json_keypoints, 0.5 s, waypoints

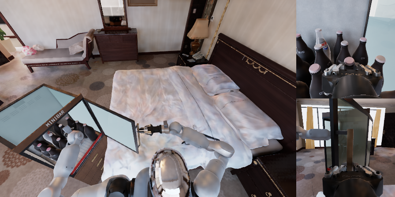R 387 152 419, -2 99 -14, 100 2 0, 17. L 439 795 310, 49 69 -54, 82 -58 0, 24. Camera -68 73 1261, 70 0 -72, 1 -100 1
{"right": {"points": [390.0, 32.9, 436.2, 368.9, 151.3, 419.4, 406.1, 152.1, 419.4]}, "left": {"points": [380.4, 712.4, 375.0, 456.9, 781.9, 310.0, 420.7, 807.6, 310.1]}}

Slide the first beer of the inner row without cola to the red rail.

{"right": {"points": [392.7, 30.0, 437.2, 381.4, 148.7, 420.3, 401.4, 149.0, 420.4]}, "left": {"points": [378.4, 705.2, 375.7, 445.6, 781.9, 311.7, 429.3, 793.5, 311.7]}}
